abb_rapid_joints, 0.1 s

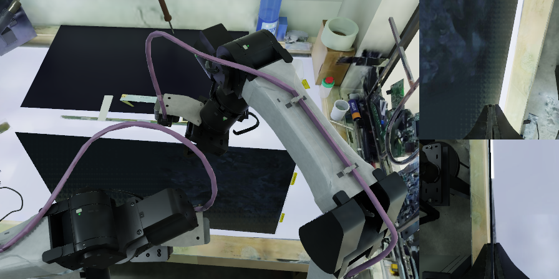R joints 35 104 114 -91 -29 -50, 240 47 275, -16 48 -86, 98 -1 -19, 2. L joints -66 51 55 -73 -21 22, 128 84 200, 46 -16 -87, -89 -14 -45, 0. Camera -79 -16 804, 55 4 -84, 8 -100 0
T_ROB_R: MoveAbsJ [34.5,103.9,113.7,-90.5,-29.4,-49.7], vmax, fine, tool0;
T_ROB_R: g_MoveTo 2.0;
T_ROB_L: MoveAbsJ [-66.0,51.1,54.8,-73.1,-21.1,22.3], vmax, fine, tool0;
T_ROB_L: g_MoveTo 0.0;

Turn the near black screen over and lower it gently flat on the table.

T_ROB_R: MoveAbsJ [34.9,104.4,113.0,-94.1,-30.1,-50.3], vmax, fine, tool0;
T_ROB_R: g_MoveTo 0.0;
T_ROB_L: MoveAbsJ [-69.1,56.0,51.1,-65.0,-23.1,19.1], vmax, fine, tool0;
